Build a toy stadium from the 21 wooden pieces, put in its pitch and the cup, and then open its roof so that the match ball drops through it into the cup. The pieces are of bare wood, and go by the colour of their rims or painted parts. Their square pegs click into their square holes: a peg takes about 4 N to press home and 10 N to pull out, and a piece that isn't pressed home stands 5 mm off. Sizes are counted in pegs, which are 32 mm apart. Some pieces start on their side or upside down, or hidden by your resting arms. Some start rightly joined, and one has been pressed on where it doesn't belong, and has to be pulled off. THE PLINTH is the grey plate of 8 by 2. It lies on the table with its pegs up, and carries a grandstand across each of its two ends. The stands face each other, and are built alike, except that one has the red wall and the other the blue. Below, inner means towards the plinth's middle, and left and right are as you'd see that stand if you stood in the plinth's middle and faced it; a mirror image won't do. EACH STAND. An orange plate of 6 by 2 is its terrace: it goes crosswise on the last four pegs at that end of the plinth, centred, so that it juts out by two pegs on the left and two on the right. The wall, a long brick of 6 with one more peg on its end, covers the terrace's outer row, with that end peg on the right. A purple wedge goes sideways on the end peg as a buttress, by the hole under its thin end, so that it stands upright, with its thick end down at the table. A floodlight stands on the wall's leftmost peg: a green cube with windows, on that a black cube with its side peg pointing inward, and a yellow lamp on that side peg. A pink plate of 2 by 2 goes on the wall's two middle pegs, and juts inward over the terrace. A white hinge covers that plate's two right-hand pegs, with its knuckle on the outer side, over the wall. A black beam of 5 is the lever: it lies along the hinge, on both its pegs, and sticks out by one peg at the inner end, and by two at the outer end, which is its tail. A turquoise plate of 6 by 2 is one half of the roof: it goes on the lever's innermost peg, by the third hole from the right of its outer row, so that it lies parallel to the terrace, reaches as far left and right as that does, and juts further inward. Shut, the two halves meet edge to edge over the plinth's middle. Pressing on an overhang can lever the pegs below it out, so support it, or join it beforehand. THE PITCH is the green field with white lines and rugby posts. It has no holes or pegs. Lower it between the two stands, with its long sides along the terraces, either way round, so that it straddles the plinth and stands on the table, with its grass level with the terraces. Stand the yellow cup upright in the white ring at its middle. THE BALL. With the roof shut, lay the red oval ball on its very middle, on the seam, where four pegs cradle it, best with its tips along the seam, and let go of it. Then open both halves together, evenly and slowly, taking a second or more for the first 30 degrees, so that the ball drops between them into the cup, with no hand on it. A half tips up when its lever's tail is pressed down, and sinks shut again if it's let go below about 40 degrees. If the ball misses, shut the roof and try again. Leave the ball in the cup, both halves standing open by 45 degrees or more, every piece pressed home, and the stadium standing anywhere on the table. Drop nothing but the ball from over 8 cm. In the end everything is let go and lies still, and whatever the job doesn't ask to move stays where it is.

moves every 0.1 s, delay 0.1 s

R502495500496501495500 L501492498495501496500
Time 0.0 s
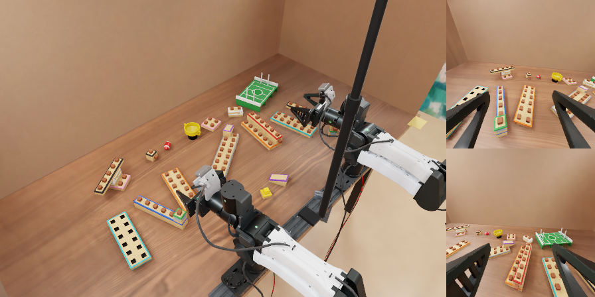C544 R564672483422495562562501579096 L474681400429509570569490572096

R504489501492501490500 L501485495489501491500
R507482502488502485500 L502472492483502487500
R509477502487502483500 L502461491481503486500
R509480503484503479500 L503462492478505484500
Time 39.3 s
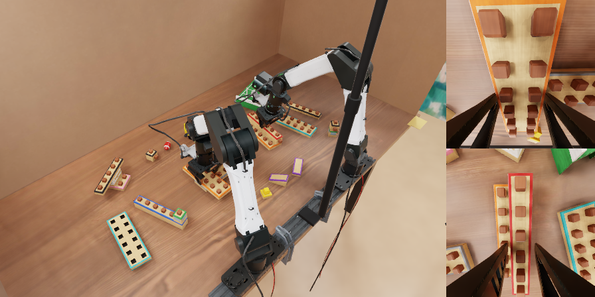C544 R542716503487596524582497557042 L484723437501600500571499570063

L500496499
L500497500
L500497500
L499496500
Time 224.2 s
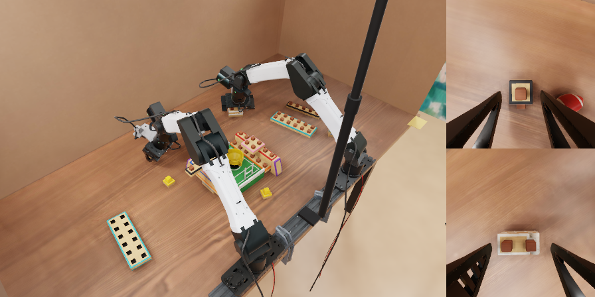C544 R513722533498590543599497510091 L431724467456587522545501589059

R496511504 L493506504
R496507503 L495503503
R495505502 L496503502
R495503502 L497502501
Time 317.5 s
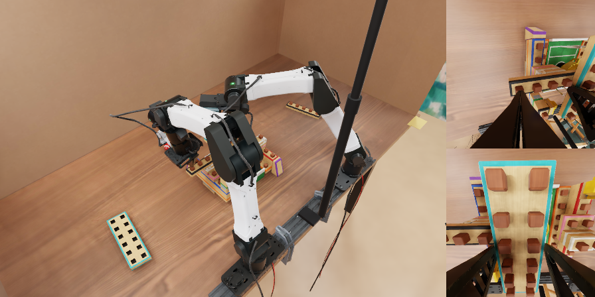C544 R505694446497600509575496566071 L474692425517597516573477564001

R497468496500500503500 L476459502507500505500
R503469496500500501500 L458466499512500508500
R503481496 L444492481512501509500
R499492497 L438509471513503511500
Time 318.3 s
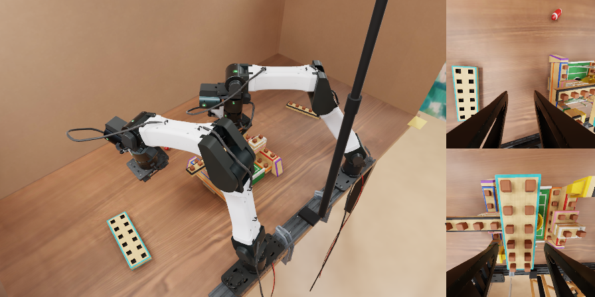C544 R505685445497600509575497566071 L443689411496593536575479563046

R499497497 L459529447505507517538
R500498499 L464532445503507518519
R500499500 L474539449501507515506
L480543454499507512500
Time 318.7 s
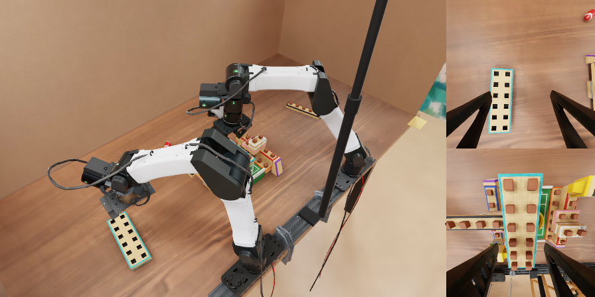C544 R505684444496600509575497566071 L427699392477588541579492561090

L488543474499507507500
L493545490499506502500
L500537500499505497500
L503524501500503496500
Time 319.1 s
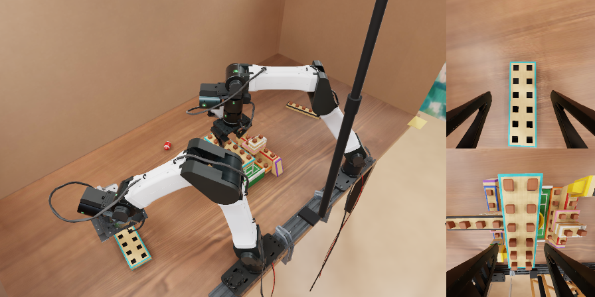C544 R505684444496600509575497566071 L421710383468585541581502558091

L502513501500502497500
L501511501
L501511501
L501511501
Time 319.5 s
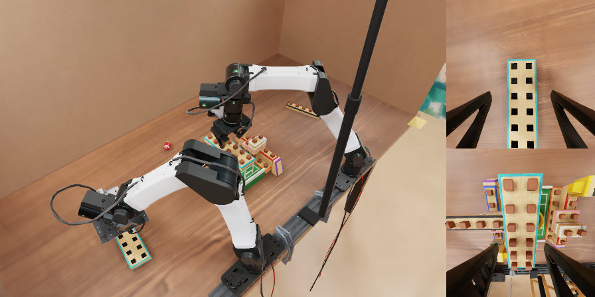C544 R505684444496600509575497566071 L422712383469586541582502557091

L501509501
L500505500
hold
hold
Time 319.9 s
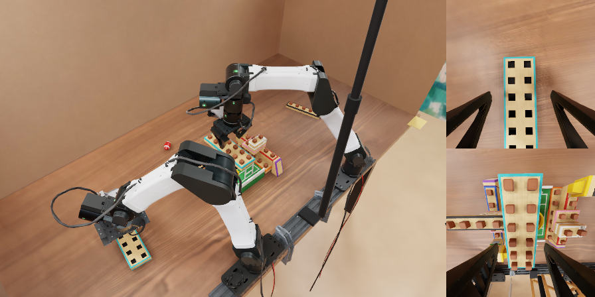C544 R505684444496600509575497566071 L422714383472587541583500556091

hold
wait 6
L497507504
L494514507
L495521510
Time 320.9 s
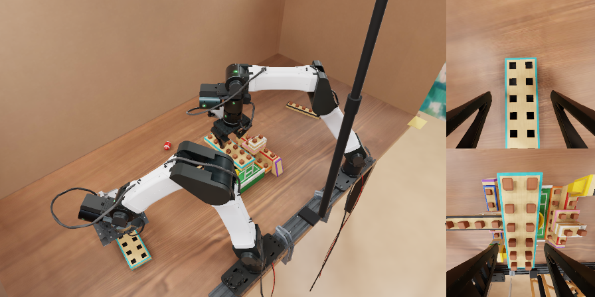C544 R505685444497600509575497566071 L421716383471586542583501556091

L496523512
L498520512
L499517512
L499512509
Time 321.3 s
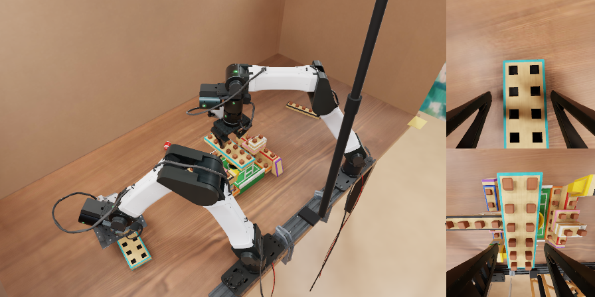C544 R505685444497600509575497566071 L419723386471586542583501556091

L500508507
L500504505
L500502504
L500501503
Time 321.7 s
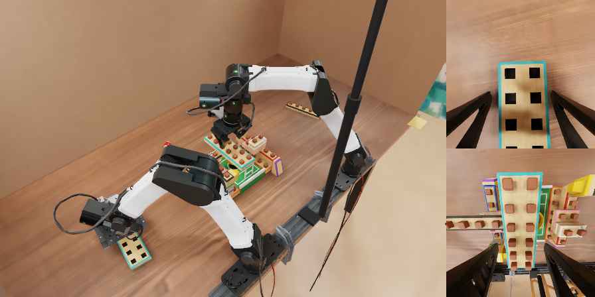C544 R505685444497600509575497566071 L418725387472586543583500556091

L500501503
L500501503
L500501503
L500500502
hold
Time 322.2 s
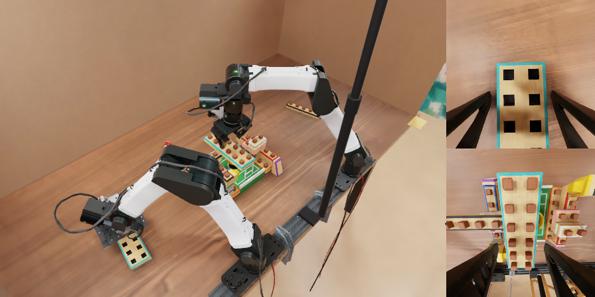C544 R505685444497600509575497566071 L419725387472586542583500556091

hold
hold
hold
hold
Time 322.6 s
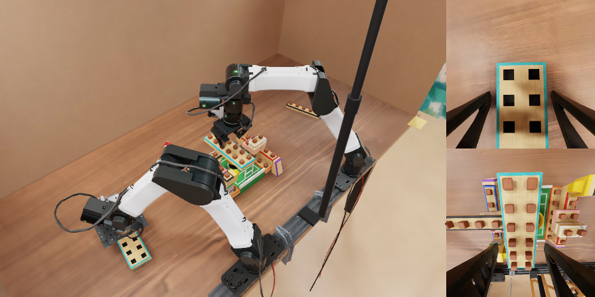C544 R505685444497600509575497566071 L419725387472587541582500557091

R497476502500501507500 L499499501500500501460
R495454505499502514500 L499499501500500501460
R492432507497504522500 L499499501500500500481
R491419509494507528500 L500499500501500500488
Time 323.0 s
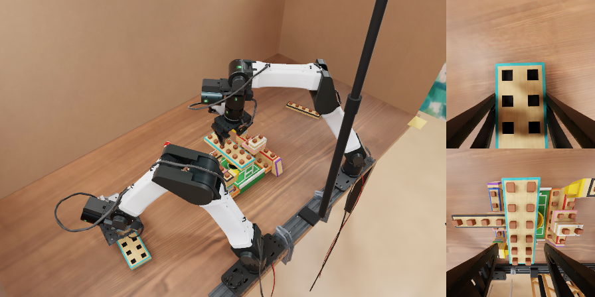C544 R504678445490599509575502566071 L418725387471587541582500557063

R495416512488511530500 L495475500501500503488
R498418513483513530500 L491452501501500505488
R501426513478515529500 L491433516506497505490
R506432512473515527500 L489419531512495507490
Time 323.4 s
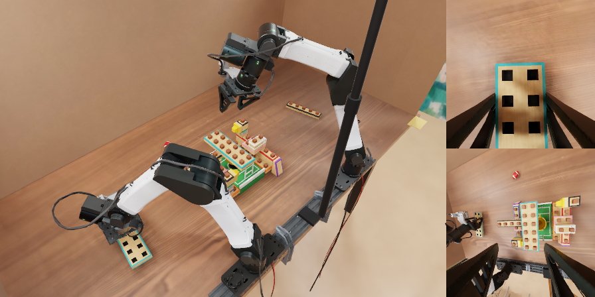C544 R505652450460592503577532556071 L419722388474588541582498557063

R512433512468514527515 L497420549518492504490
R516435510465513527515 L507429558523491499490
R520439508462509527508 L518437563527490493490
R525441505460506527500 L523439564529490490490
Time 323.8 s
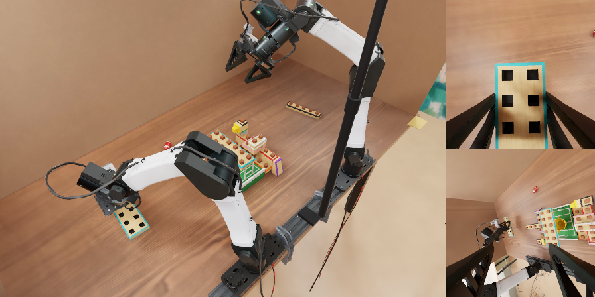C544 R509627459430571492567569528085 L418702403468580551579493561063

R534452501458501527500 L529441564529490487490
R542460497457496527500 L535442562529492484490
R549494488458489521500 L543448558528493479490
R551523481460483517500 L548453555527494476490
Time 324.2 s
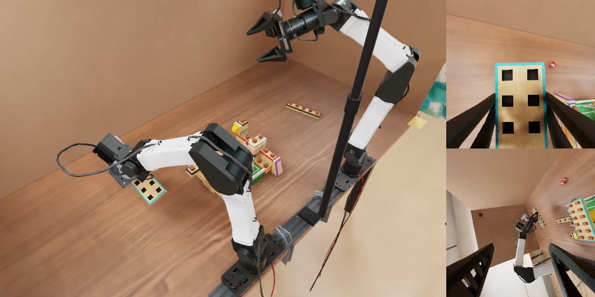C544 R521611465409536481537593496085 L426688424472569567571468562063

R540555475467481509500 L554455551526497473490
R529570474473481502500 L559457548525499471490
R519576472480483498500 L563460543522501469490
R514575474486486497500 L566461540520502467490
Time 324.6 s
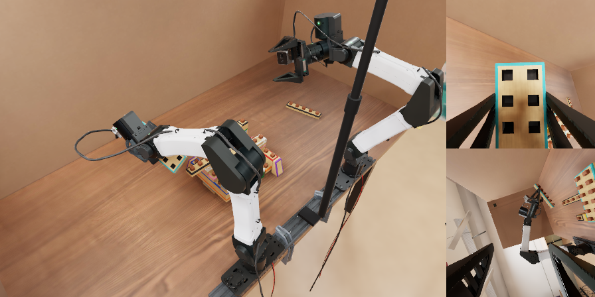C544 R534624461407516466524594476085 L439677441482556581561442554063

R508567476491491497500 L570462535518505465490
R504559479494494497500 L572463530516506464490
R487534481496495497500 L575466524513509462490
R472514484496497497500 L578467520510511461490
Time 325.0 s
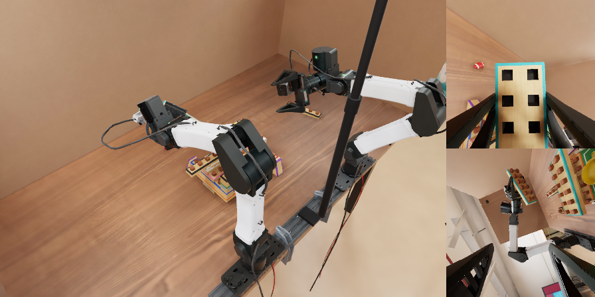C544 R538649453411513456528591470085 L461665458503540592539415535063

R475504493497499498500 L580471514507513460490
R484506502496502496500 L582473509504515460490
R491504505497502497500 L583479501500517460490
R493503503 L584484496498519460490
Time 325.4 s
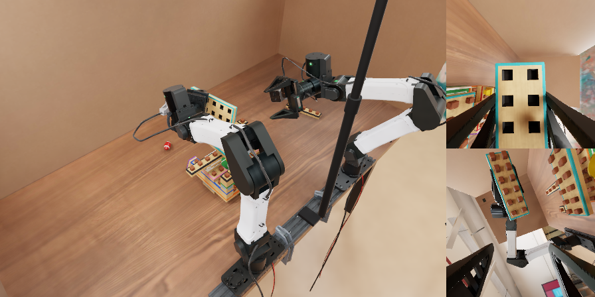C544 R533651449412513454529591470085 L486656467527525593511403523063

R494503502 L577494490495519463490
R495503501 L570504485491518466490
R496501500 L549519485489513474490
R498498500 L533529488490509481490
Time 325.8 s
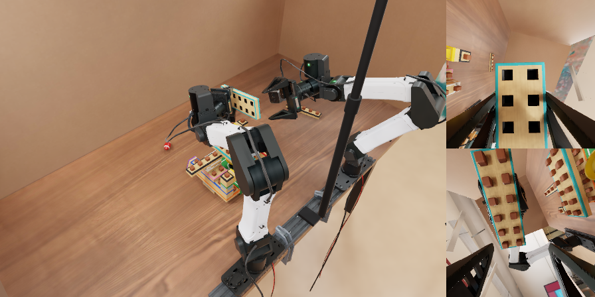C544 R532652450412514455531590468085 L509655467550513585483405525063

R499497500 L517522491493505488490
R499496500 L508517494494503492490
R499496500 L505511495495502495490
R499496500 L504507495497502498490
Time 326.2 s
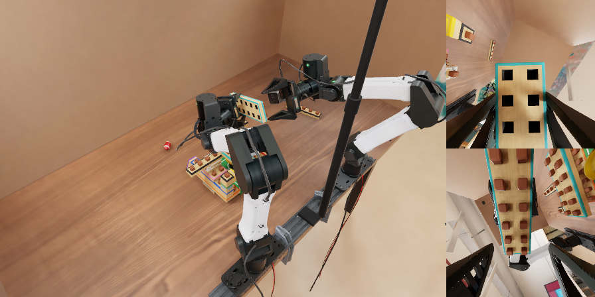C544 R531652450412514454532589468085 L515659466555511582473409530063

R500497500 L504506494498502499490
L504506495
L503506495
L502503496
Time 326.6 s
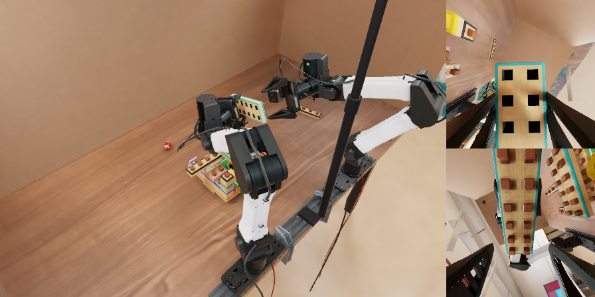C544 R531651450412514454531590468085 L515660465556511582472410532063

L501501498
hold
hold
hold
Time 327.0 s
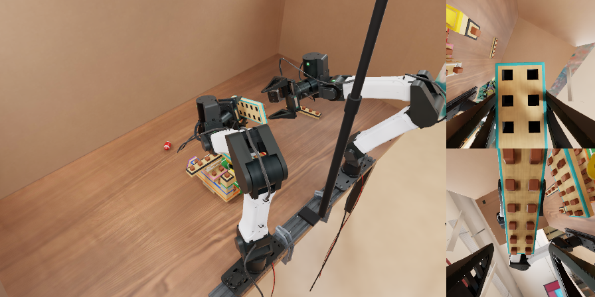C544 R531651450412514454531590468085 L516661465557512581471410533063

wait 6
R493501497
R486502494498500500500
R480503492
R478506493497502498500
R480506495497503498500
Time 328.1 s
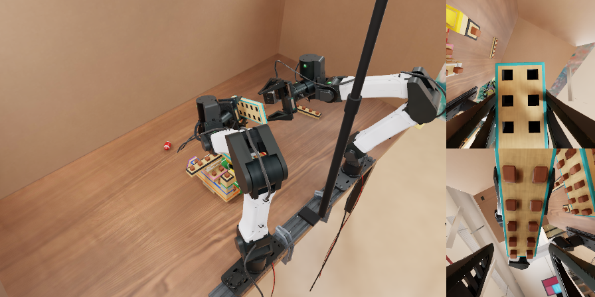C544 R528651446414512450530590469085 L516661465557512581472410533063

R482504497498504498500
R486503500499504499500
R489502501499504499500
R493502503500504499500
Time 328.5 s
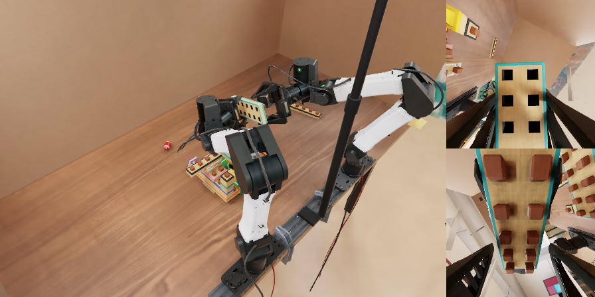C544 R523652444414512450531589468085 L516661464557512581472410533063

R495501503500503499500
R496501503500503500465
R497502502500502500465
R497503502499502499483
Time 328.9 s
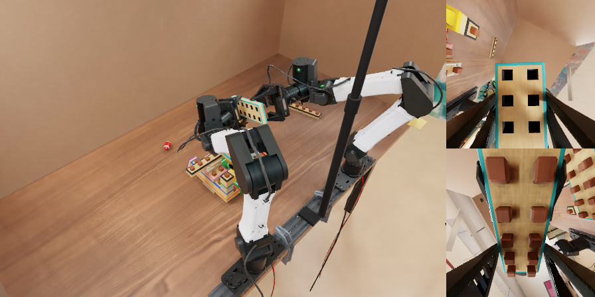C544 R522652444413512451531589468065 L516661464557512581472410533063

R497503502499502499489
R498503502500502499489
R498503502500502499489
R498502502
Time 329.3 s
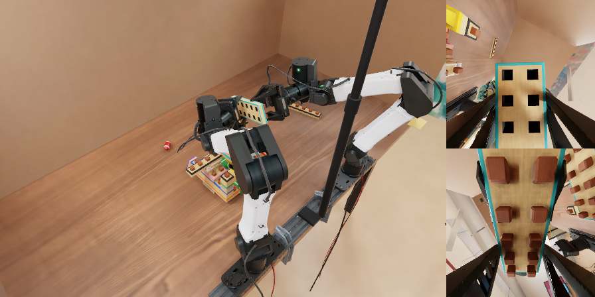C544 R522652444414512451531589468063 L515661464557512581472410533063

R498502502
R499502502
R499502502
R499502502
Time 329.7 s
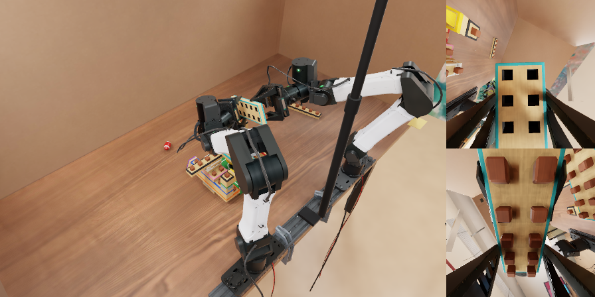C544 R522652444413513452531589468063 L515661464557512581472410533063

R499502502
R499502502
R499502502
R500502502
R500502502
R500502502
R500501502
R500501502
R500501502
R500501502
hold
L501499500500500500518
L501499500500500500518
L500499500500500500513
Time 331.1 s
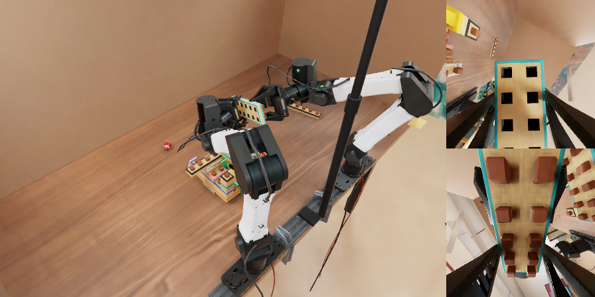C544 R521653445412514455531589467063 L516661464557512581472410533074

R504495493500496503490 L497501500
R505494491500495503490 L497501500
R505495492500495502490 L497501500
R505496493500495502490 L498502500
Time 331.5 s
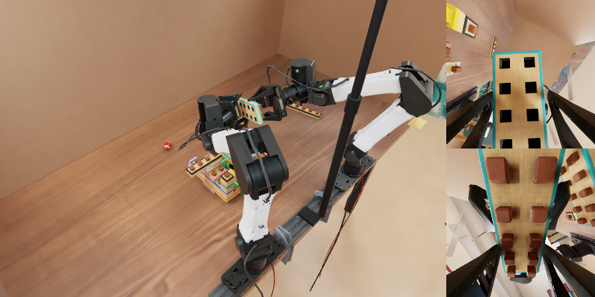C544 R520654446411514456531589466063 L516661464558512581472410533081

R504497494500496502490
R503497496 L488495487501499500500
R502499498 L477489473502498501500
L462483464504497506500
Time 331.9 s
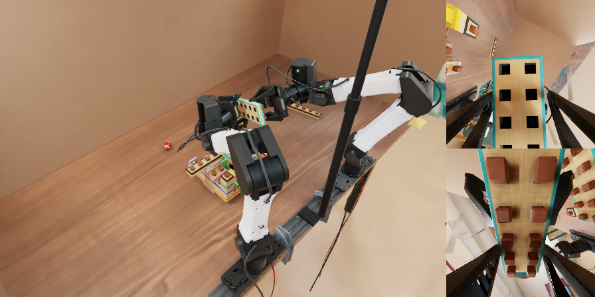C544 R521653444413513453531589467063 L514660463557512582471410533081

L456480463507499511500
R493503516501506496490 L448495489510498525500
R487504531502510494490 L441504514513497537500
R479505551504516491490 L439514530514498547500
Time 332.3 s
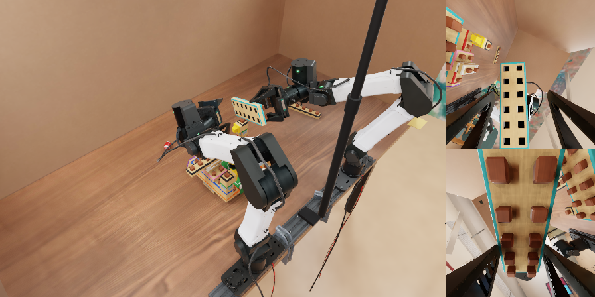C544 R521654445413515453534588465063 L499658454550517585477408532081

R472502565508520491490 L435525533511497551500
R473507574511522489490 L435528531509498555473
R476511580513522487490 L435529529507500557473
R483515583513521485490 L436533526504504558487
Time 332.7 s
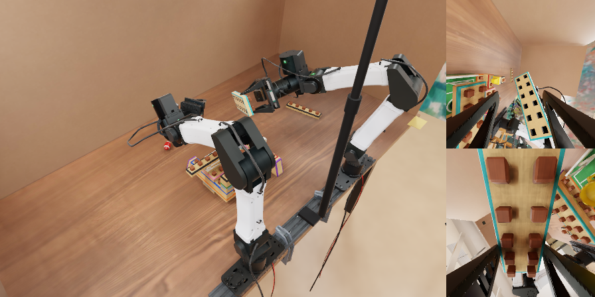C544 R515659463409530470541582459063 L481665463539531587517405526061

R488517585514520484490 L437538523500507557500
R496521584514519482490 L439543519497511556500
R502523583514517480490 L441545517495513555500
R510527581513515479490 L443548513493517554500
